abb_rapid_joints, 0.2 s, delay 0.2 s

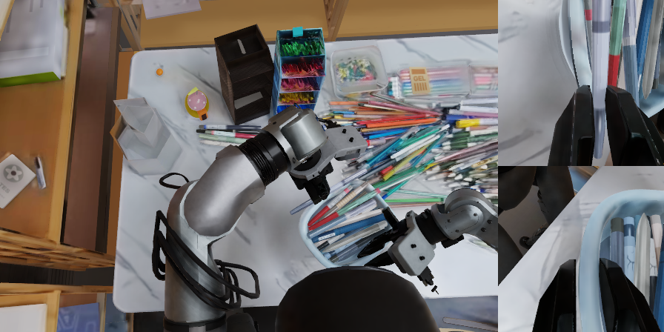R joints -55 -85 69 -8 33 -39 64, 151 -115 111, -33 70 -63, 83 54 17, 13. L joints -120 22 -93 34 -83 71 -53, 257 -39 151, -29 -38 -88, -86 -31 42, 9. Camera 104 85 749, 32 0 -95, -2 -100 0
T_ROB_R: MoveAbsJ [-54.5,-84.7,68.7,-7.8,32.5,-38.6,63.6], vmax, fine, tool0;
T_ROB_R: g_MoveTo 13.2;
T_ROB_L: MoveAbsJ [-119.6,22.1,-93.1,34.1,-83.5,71.4,-52.8], vmax, fine, tool0;
T_ROB_L: g_MoveTo 9.0;

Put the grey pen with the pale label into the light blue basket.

T_ROB_R: g_MoveTo 4.1;
T_ROB_L: MoveAbsJ [-119.2,20.6,-89.5,35.7,-88.9,74.2,-47.4], vmax, fine, tool0;
T_ROB_L: g_MoveTo 0.0;
